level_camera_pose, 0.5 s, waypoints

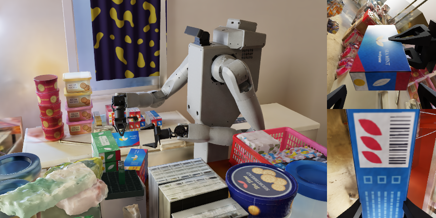R -237 761 1649, 13 78 -61, 15 -62 -77, 38. L -113 772 1650, -99 13 -6, -14 -76 63, 89. Camera 820, 0 34 94, 100 0 0
R441690662513578439515438423038 L472693662401513494486424563089

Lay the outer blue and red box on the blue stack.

R441688661513577437516436425000 L456693660401512495487424564089
